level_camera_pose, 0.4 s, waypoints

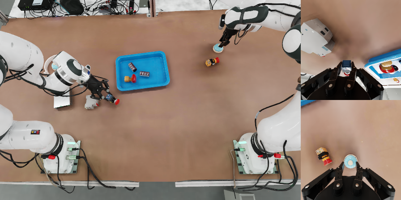R 410 966 795, -20 98 3, 24 2 97, 46. L -311 985 436, 52 80 -29, 49 0 87, 37. Camera 1029, -5 92 38, 100 6 0
R603742449480598503524502597046 L422746359552580471549500587037

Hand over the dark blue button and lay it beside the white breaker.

R603745449480598505524500597046 L423751359553580471549500587000
